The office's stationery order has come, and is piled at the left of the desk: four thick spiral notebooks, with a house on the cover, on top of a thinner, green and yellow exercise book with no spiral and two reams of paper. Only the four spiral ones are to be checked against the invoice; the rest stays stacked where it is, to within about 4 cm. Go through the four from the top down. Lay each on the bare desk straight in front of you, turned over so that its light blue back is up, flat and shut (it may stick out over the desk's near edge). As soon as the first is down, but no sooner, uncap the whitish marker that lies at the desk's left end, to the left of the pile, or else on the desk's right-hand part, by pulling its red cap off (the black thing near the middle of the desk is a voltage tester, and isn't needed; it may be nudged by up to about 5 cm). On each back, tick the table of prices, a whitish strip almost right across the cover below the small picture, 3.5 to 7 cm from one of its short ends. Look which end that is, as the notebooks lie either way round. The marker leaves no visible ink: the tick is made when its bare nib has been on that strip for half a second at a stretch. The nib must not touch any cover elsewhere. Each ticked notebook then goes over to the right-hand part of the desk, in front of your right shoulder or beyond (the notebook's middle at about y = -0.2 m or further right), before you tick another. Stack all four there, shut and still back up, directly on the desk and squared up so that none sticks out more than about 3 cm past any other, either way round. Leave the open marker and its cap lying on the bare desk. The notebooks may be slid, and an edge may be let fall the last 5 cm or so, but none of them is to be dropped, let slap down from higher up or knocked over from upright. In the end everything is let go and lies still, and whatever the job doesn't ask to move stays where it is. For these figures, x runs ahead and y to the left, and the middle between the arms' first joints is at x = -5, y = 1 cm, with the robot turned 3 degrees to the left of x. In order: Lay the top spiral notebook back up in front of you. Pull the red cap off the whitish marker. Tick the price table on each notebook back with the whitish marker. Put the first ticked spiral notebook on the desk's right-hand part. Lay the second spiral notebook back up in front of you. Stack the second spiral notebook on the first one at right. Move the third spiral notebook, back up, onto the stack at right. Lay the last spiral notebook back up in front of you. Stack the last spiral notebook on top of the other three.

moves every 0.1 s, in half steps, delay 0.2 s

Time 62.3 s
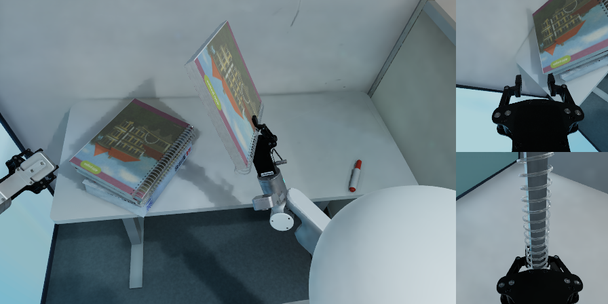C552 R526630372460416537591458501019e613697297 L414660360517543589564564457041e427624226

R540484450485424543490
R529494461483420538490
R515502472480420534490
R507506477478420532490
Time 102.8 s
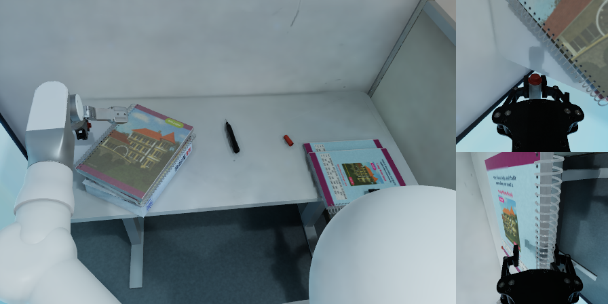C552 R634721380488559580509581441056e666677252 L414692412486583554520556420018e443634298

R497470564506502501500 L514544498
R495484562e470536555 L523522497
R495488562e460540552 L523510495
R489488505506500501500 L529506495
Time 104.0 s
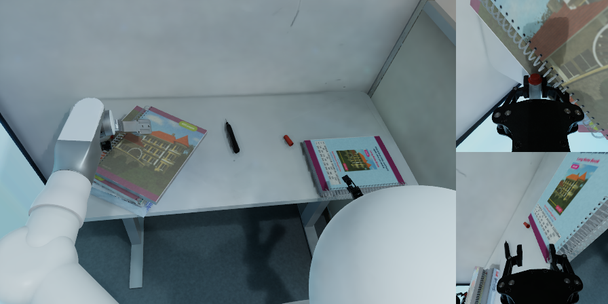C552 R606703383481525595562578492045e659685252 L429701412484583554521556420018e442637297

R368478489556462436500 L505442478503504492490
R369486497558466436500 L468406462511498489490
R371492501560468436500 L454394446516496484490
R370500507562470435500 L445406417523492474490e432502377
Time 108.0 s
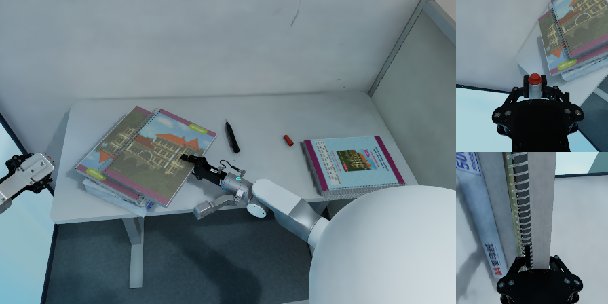C552 R484704396411500546501400500020e600683315 L413660360517542589564564458018e426633225

hold
hold
hold
R510464497503504512490
R519430494503506525490
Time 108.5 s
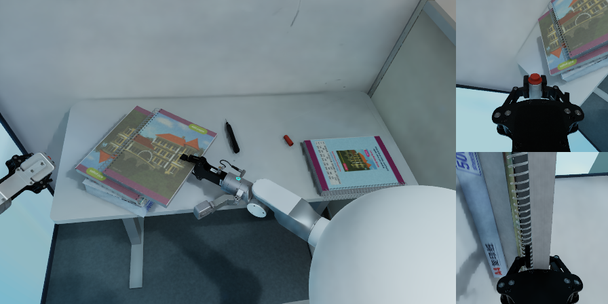C552 R484704396411500546500400500020e601683315 L413660360517542589564564458018e426633225

R531382490507508541490
R538340486510510553490
R547328475511508558490
R556338468514506556490
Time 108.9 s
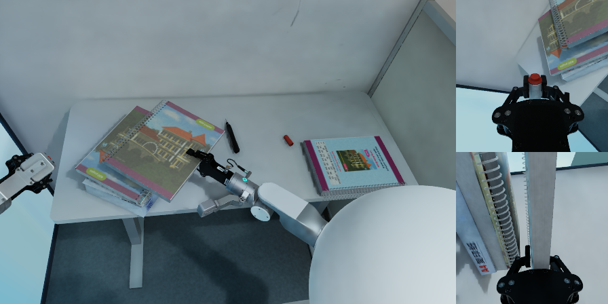C552 R489691395415484550517401497020e606686312 L413660360517542589564564458018e426633225

R565348459513504558490
R574350454511502558490
R581360445511496560490e522512482
R588366438513490562490e518510484
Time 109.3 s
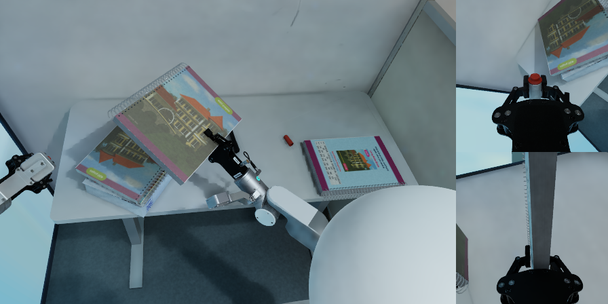C552 R501661389430450551552416488020e611691307 L413660360517542589564564458018e426633225

R588380422511480560490
R592390414509474563490
R594410416503458565490
R586428415499442564490
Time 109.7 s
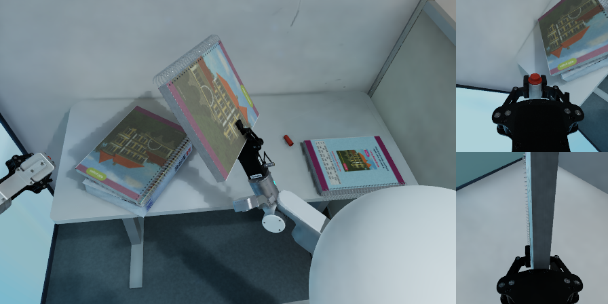C552 R518637375453422541584446491020e614694303 L413660360517542589564564458018e426633225

R566456433492434553490
R548476449487426545490
R528494465484424536490
R517498472482422532490
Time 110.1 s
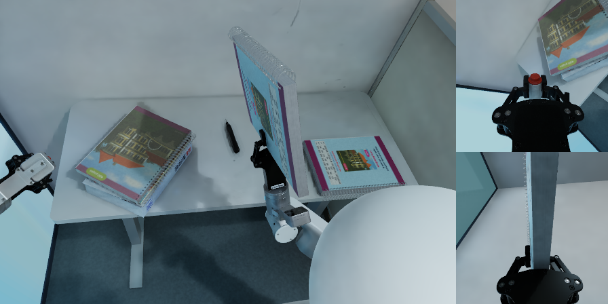C552 R534625360475408531593486534020e618695300 L413660360517542589564564458018e426633225

R510506481478422530490
R504512486474422529490
R493538505465428526490 L537498508499504488490
R494562517452428529490 L574498519499506478490
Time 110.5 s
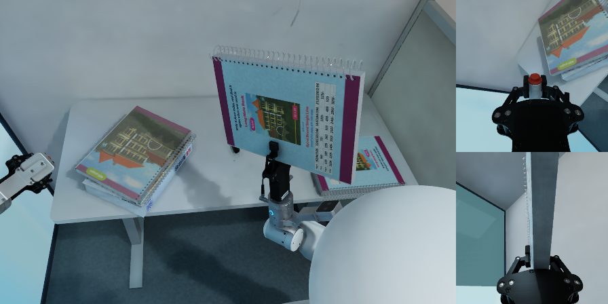C552 R537628357479409535559516579020e623691304 L413660360517542589564564458018e426633225

R499610542432436532490e516520464 L607498529499510470490
R502646555420442533490e517530444 L623494532500512466490
R505680557414454530490e512544415 L627496533500514466490
R512696552414468526490e506550398 L629496533502514466490
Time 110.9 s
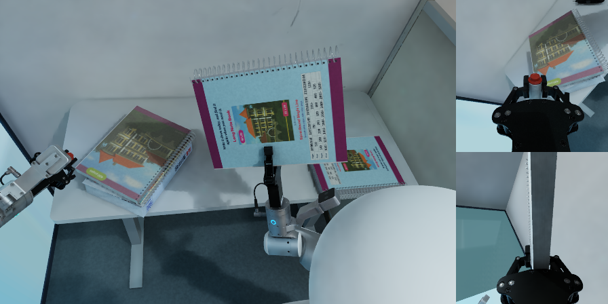C552 R535640362474418551527545585020e625693300 L429660364528539588573551455018e426634227

R522686539427488520490e496546397 L629502533500512468490
R524650523447502510490 L629506531499512470490
R524620515457504509490 L629510531499510474490
R525620513457506507490e485518438 L631512531499510476490
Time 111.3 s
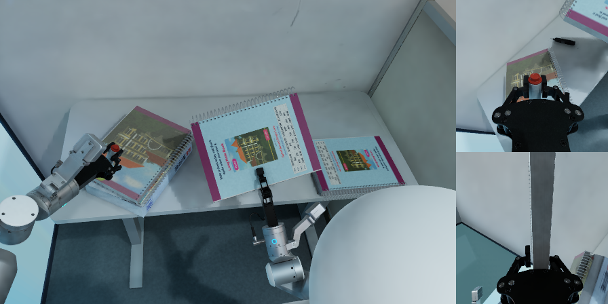C552 R537678373472453584506586550020e626701283 L454659371543529586580532449018e424635235

R524608505461508506490e481516437 L639516534499510478490
R528600499465510508490 L645520537500510480490
R529592497467510506490 L651522536500510484490
R527588495467508506490 L651526536498508486490
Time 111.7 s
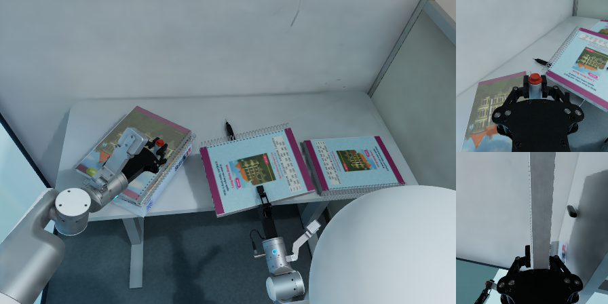C552 R542706374478482596503598519020e624704272 L479661378551520584582518446018e423637248

R516558498481506506490e484506468 L651526536499508488490e524552603
R506534501494504503490e479506475 L649528535499508490490e534562605
R500520502 L647530537499506488490
R502522502 L647528537499506490490
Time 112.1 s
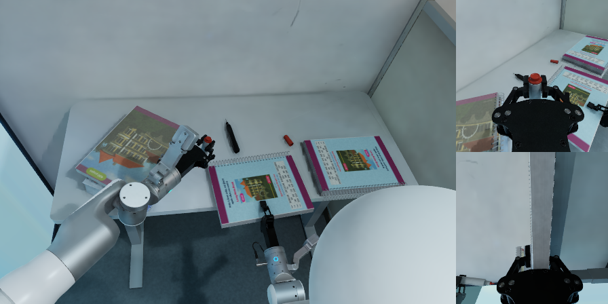C552 R547725373483502599501600498020e622705266 L508666387556516582581510443018e426643268

R502514502502500500525 L649526535501506490490
R502506502500500500525 L647528537501506490490
R500500502498502500521 L637536534499506490490
R500502502498502500505 L625540531501504492490e591556565
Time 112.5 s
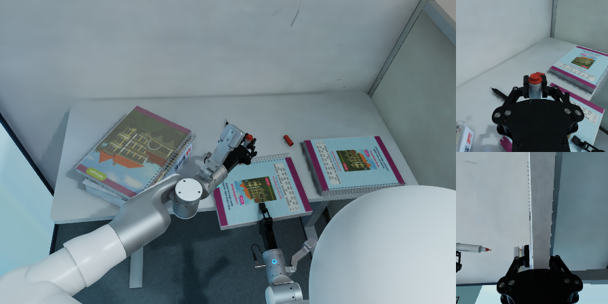C552 R547728373483500599500600500031e620706264 L536672395558511580581504441018e439654288

L604552526e583554546
L586556522
L566560520
L561560515
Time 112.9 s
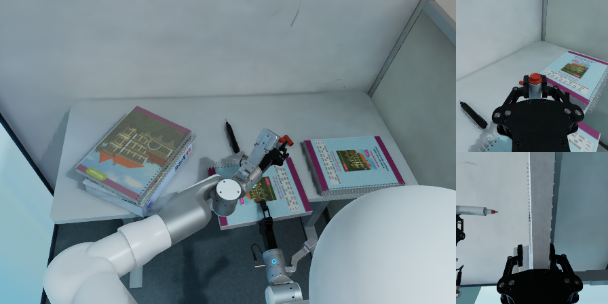C552 R547728374484500599501600500043e620706264 L559682402560509579580501439018e455664301

L537536508
L518510500
L504496500
L504496498
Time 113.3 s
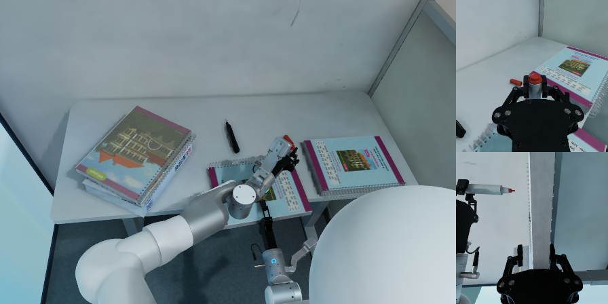C552 R547728374484500599500600500043e619706264 L567692405560509579580501439018e465669305

L504496498
L504496498
L504496498
L504496498
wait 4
L503522494500502498490
L507544489
L503552490
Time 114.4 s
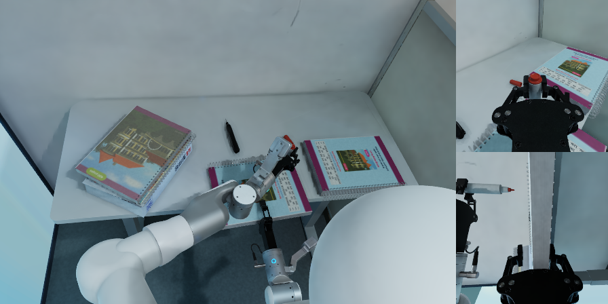C552 R547728374484500599500600500043e619706264 L568691405561508579579501439018e466669305

L503536494500500500490
L500526498
L500528498
L500518498
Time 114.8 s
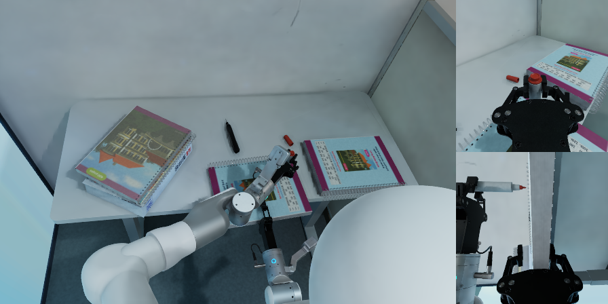C552 R547728374484500599500600500043e619706264 L569698404561507579579500439018e468672304

L498516498
L498514498
L498514498
L498514498
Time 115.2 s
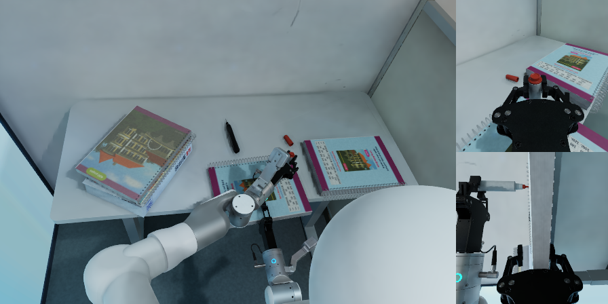C552 R547728374484500599500600500043e619706264 L569700404561506579579500439018e468673304

L498514498
L498512498
L498510498
L498510498
L500508498
L500508498
L498508498
L498508498
L500508498
L500508498
L498508498
L498508498
L500508498
L500508498
R500500500500500500460 L496472498
R500500500500500500460 L494434497
R500500500500500500470 L452396498497500512490
R500500500500500500481 L409370502497500522490
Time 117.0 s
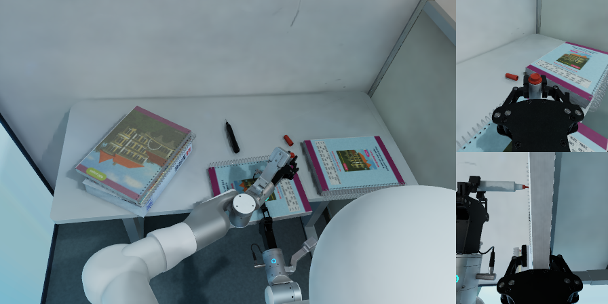C552 R547728374484500599500600500025e620706264 L569698403561509578579500438018e466670303

R506466501500500500481 L369376505499500528490
R510434501500500500481 L357398500498502532490e403420453
R526406503 L339426502498500536490e414432442
R538392506508500501490 L337446501496500536490
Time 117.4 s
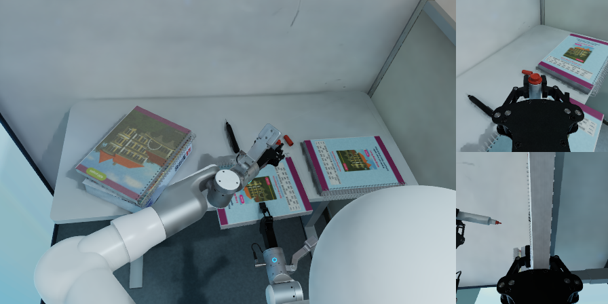C552 R548726374484503599501600497020e622705265 L550681401560526576576511436017e450656300

R585418512510502501490 L333466503496498536490
R625454516508504503490e577474459 L333474501496500536490
R655482520504508498490e579466445 L333484501496500536490
R655482518506508499490 L330484505496498536490
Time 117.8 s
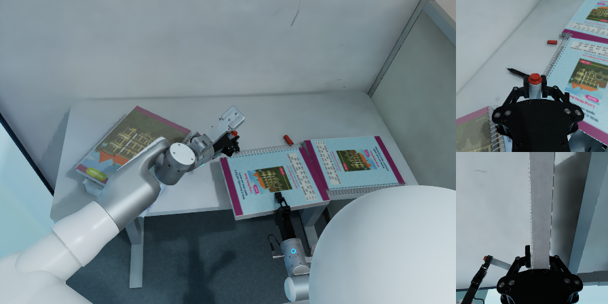C552 R560712375484503599500600497020e635701265 L518676399552546572569527433017e436643288

R655478518506508499490 L332490505494500538490
R653478518506506499490 L332490509493500540490e489476477
R653478518506506499490 L335492513495500540490e495482489
R653480520506506497490e543456461 L341498516493500540490
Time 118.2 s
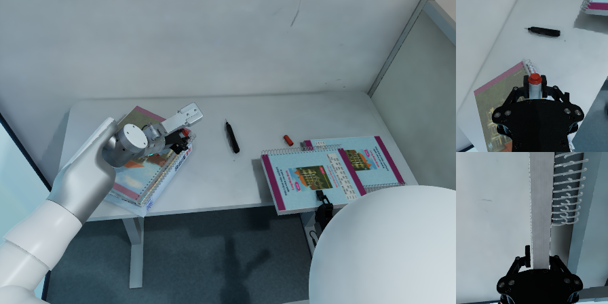C552 R592713379489504599499600496020e650693256 L483678399537564567558540429017e430635280

R643482519506506497490e524468463 L344508524491502543490
R637488516506508499490 L353514533491504545490
R595506511506504497490 L364524543491504547490
R559522509504502496490 L369532551490504549490
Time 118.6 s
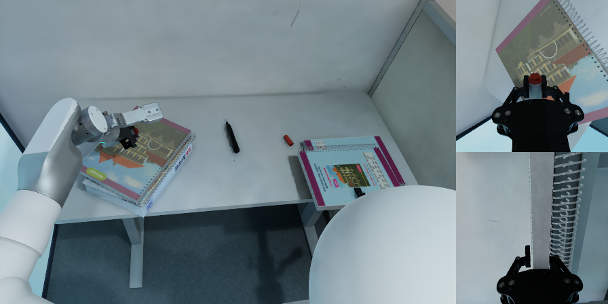C552 R622712383493503600498600497020e658685249 L448682402515578561542551425017e431631282

R528528505e471526489 L398528545491504541490
R513520506e463532488 L423522535492502531490
R510514501502502500537 L463508522498502516490
R508502501500502498537 L497498510
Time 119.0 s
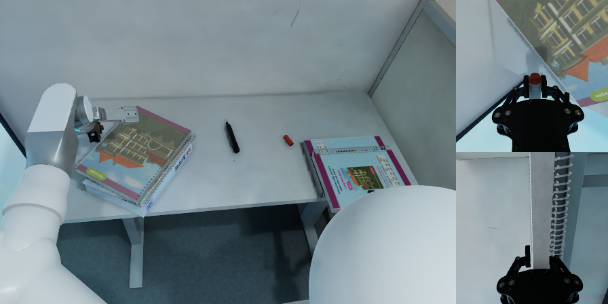C552 R632718384494501600500600499020e658685247 L422689410489583554523555420017e439629294

R504500500500500498531 L507492505
R504500500500500500511 L506492505
L502492504
L502492504
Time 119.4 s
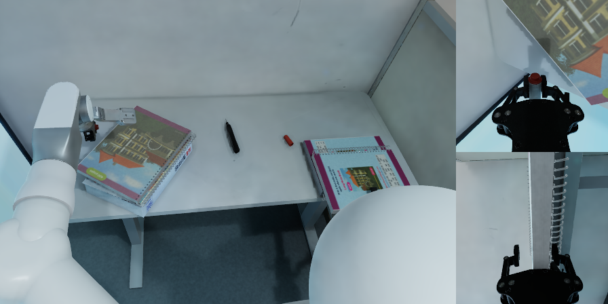C552 R633719384494500600500600500055e656687247 L419691411486583553521555419017e442630297

L502492504
L502494502
R503500492480498498500 L502496502
R504498482462496496500
R499488472446490494500
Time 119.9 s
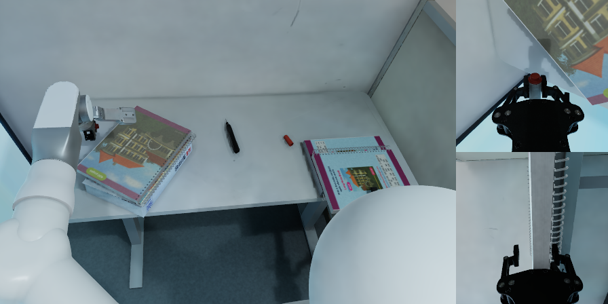C552 R633719384494504600500600496055e657686247 L420690411486583554520556420017e442630297

R500492466432488492500e541444491
R497482471445488492500e518474498
R501484476454492495500
R499488490478494497500
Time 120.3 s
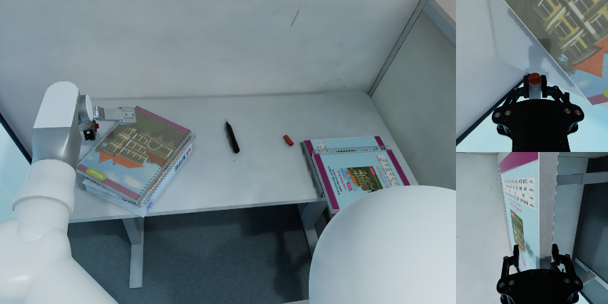C552 R635719378490545589505590456055e666675246 L420690411486583554520556420018e442630297

R498490502e496506502
R496502498e491512495
hold
hold
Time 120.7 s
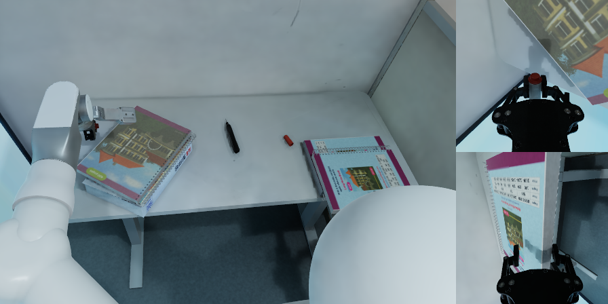C552 R635717376488557581509582443055e668672247 L420690411486583554520556420018e442630297

R496502498
hold
R497496508 L487528505
R496488516 L477558507
R497472526e480534520 L481578504
R496460532e473544525 L490578503
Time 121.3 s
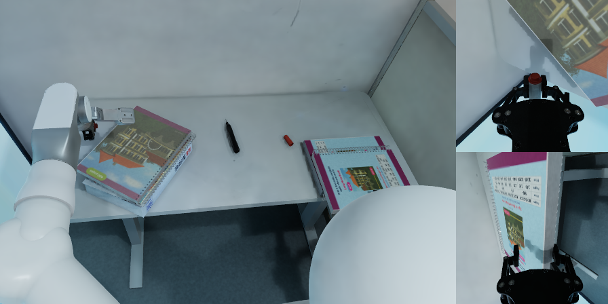C552 R634717377488557581508582443055e668674248 L418693413486582555520557420018e443631298

R494460554 L506560501
R492470568 L518542498
R492484568e469542563 L526522499
R492486566e457550557 L527510497
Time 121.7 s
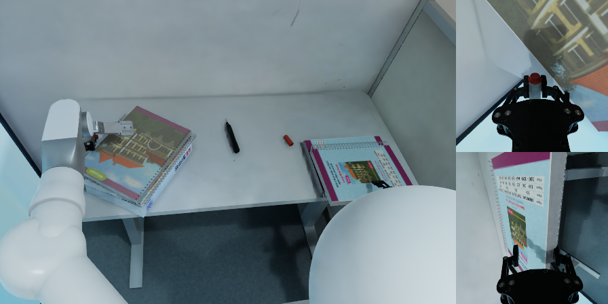C552 R633713384488559580508581442056e664680254 L416705413485583555520556420018e445637301

R489486507 L537508496
R492484451504498498500 L543508495
R448480446523482474488e490502430 L557508496
R407472465542468450488e490502447 L571508498496504498490
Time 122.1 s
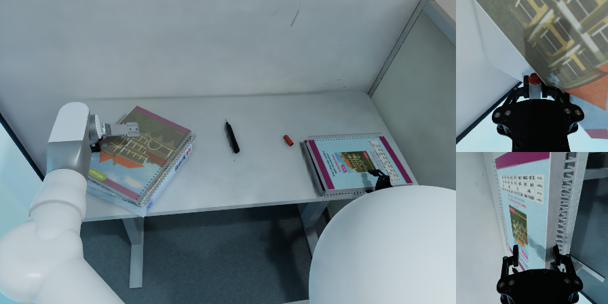C552 R631711389488557581509582443057e660685260 L419706413484582555521557421018e444637300

R371472469549458445492 L577508497496506498490
R365470470551456439500 L577508497498506496490
R362474472552456437500 L573508496498504496490
R362474476552456437500 L573506494496504498490
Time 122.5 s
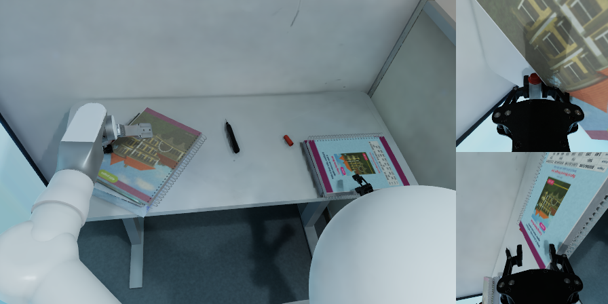C552 R613703383485533593550584479045e660685251 L429706413483582555521557421018e443636298

R367480485554460436500 L546472485499506494490
R370486489556462434500 L513438477503506490490e468484464
R372496495558466434500 L470406460512498487490e446482431
R373500501558470436500 L452394444516496484490
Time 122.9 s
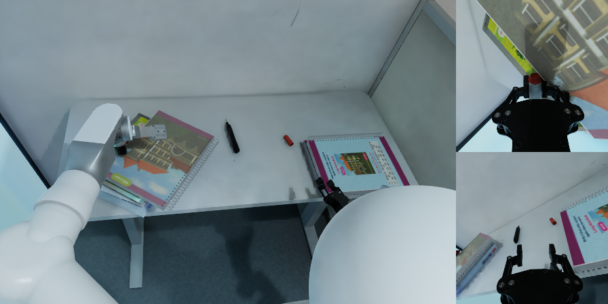C552 R585696379464505593584546529045e660685258 L439702410487583554521556420018e440634295

R374508508560472436500 L443402419523494474490
R376510512562472435500 L443412401528492469490
R377518516562476435500 L437428384530492465490
R377522518564478435500e439520577 L441432380534492464490
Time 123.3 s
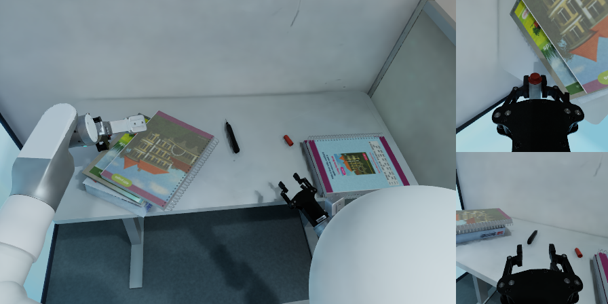C552 R558697379442488581581481555045e653690271 L431682398498576565532563429018e429632275

R379528520566478437500e434512581 L436440376532490463490
R381528522566478437500 L438442376531490461490
R383528523566480437500 L444452395526490469490
R385526523565480439500 L454462412521492476490
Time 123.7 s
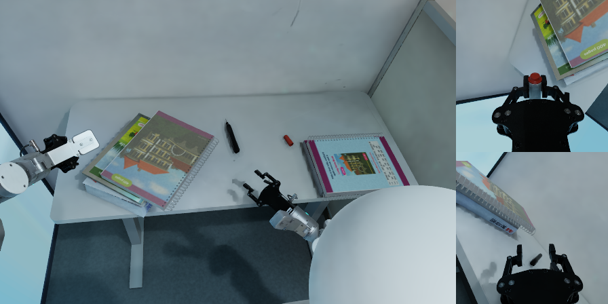C552 R532702382423487562547422542045e641693288 L421667374513556582552566447018e423635242

R405522519552482450500 L477482453512496487490
R425514518541486460500 L488500484
R463508510523494478500 L502504498
R488500503505498494500
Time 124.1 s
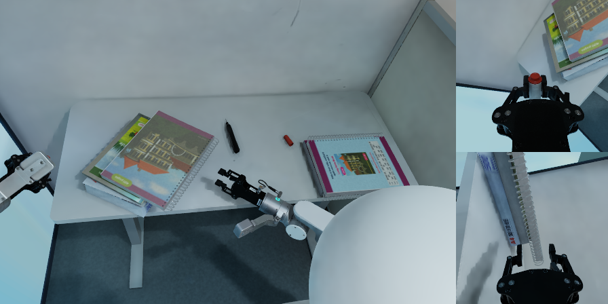C552 R511708385412498547506400506045e629690304 L413660360516543589564564458018e426636225

hold
hold
hold
hold
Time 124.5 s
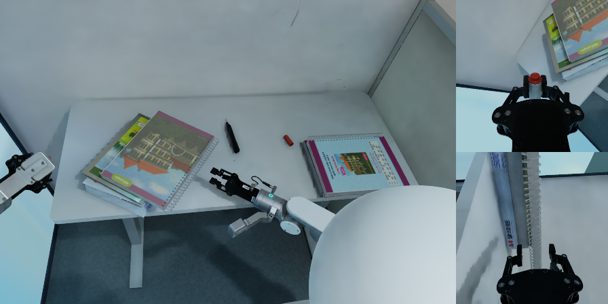C552 R507708386411500545500400500045e625688307 L413660360516543589564564458018e426636225

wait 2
R477500507500502500500
R452500513
R433496518
R432498528
R438496529
R445498526
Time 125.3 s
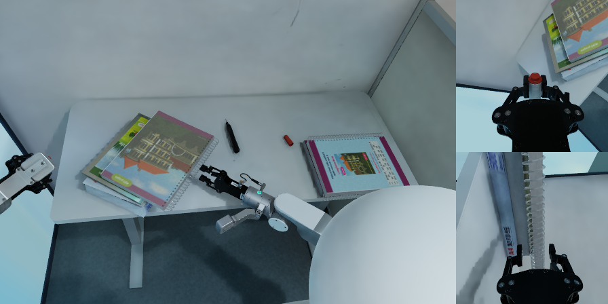C552 R498709390411501546500400501045e616688310 L413660360516543589564564458018e426636225

R461500520502502500489
R472498513502502500489
R487500509500500500460
R496498504500500500465
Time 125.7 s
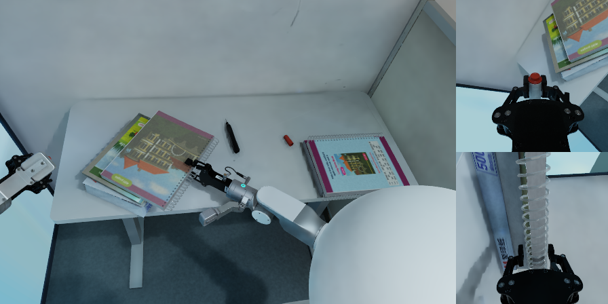C552 R488708394411500547500400500038e604685313 L413660360516543589564564458018e426636225

R500498500500500500479
R500500500500500500482
R500502500500500500482
R500502500500500500482
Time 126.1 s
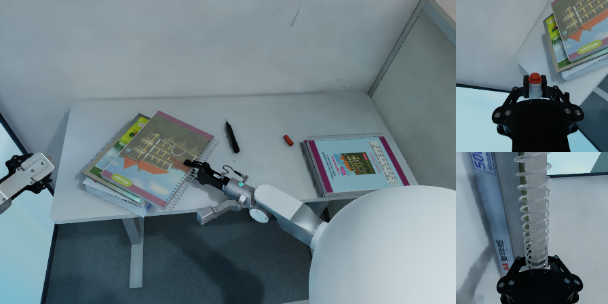C552 R487708395411500546500400500019e603685313 L413660360516543589564564458018e426636225

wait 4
R510466497503504512490
R519430494503506523490
R529382491506508539490
R534338488510510552490
R543324477514508556490
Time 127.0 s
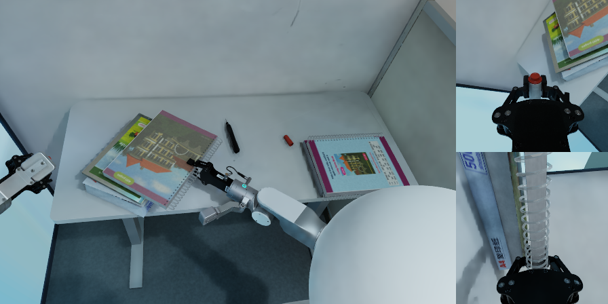C552 R490703394413493549508400499019e606687312 L413660360516543589564564458018e426636225

R554334470514506556490
R565342463514504556490
R570344456514502556490
R575352446512496556490
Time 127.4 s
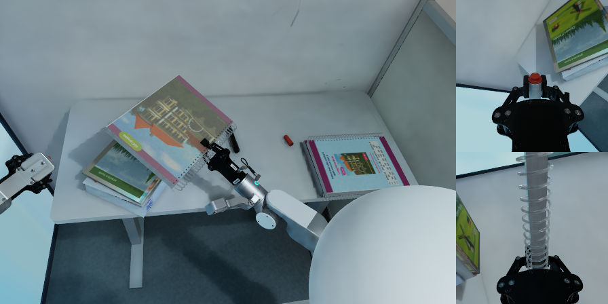C552 R499672390425459552543410491019e612691307 L413660360516543589564564458018e426636225

R582358439511492558490
R589370428511484562490
R594380418511476564490
R590400416505460563490e516506486
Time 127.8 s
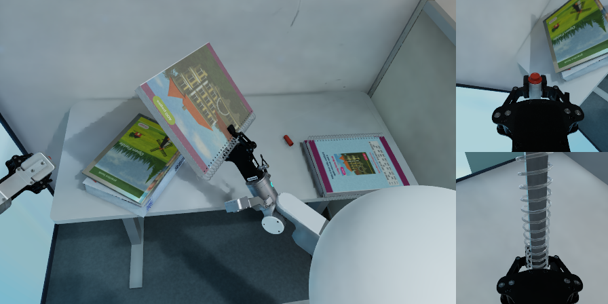C552 R514645379446429546575435488019e615694302 L413660360516543589564564458018e426636225

R589414414501446564490e516504488
R567444427494436556490
R545468443489426547490
R529488461485422539490
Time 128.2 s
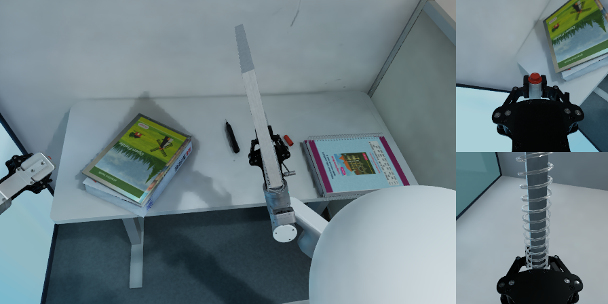C552 R532627363471410533595476517019e618696299 L413660360516543589564564458018e426636225

R520494468484420534490
R510502479480422530490
R502508484476422529490
R494532501467426526490 L537498510499504488490
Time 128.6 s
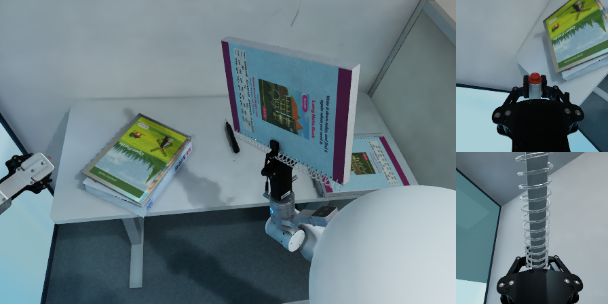C552 R538627357479408534572509569019e622694300 L413660360516543589564564458018e426636225

R488552513459430525490 L572498518501508476490
R496600538438438529490e509526457 L603498528501510470490
R500638556422442531490e513532441 L617496532500512466490
R502674555416454529490e508546416 L627496531500514466490
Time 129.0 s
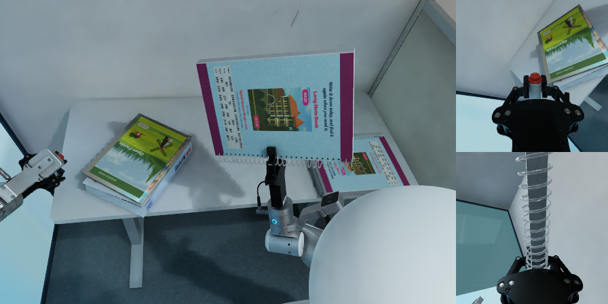C552 R536635359475414545535536587019e626692301 L423660362524540589570556456018e426636226

R510692553416468529490e502550400 L623498532500512466490
R520684539427486522490e494546399 L625502533500512466490
R522648523448500510490 L625508535498512468490
R522618517459504509490 L627514537497512470490
